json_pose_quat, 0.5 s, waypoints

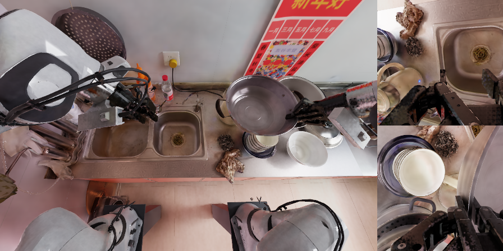R 379 -403 341, 20 39 -90, 45 78 44, 14. L 360 129 380, -5 -43 -90, 7 90 -44, 51. Camera 131 4 825, 42 -2 -91, -2 -100 2
{"right": {"position": [0.379, -0.403, 0.341], "rotation": [0.049, 0.251, 0.942, 0.218], "gripper": 0.014}, "left": {"position": [0.360, 0.129, 0.380], "rotation": [0.014, -0.040, -0.974, 0.224], "gripper": 0.051}}

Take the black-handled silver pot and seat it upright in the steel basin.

{"right": {"position": [0.400, -0.469, 0.338], "rotation": [0.066, 0.306, 0.925, 0.214], "gripper": 0.000}, "left": {"position": [0.359, 0.135, 0.389], "rotation": [0.015, -0.039, -0.974, 0.222], "gripper": 0.050}}
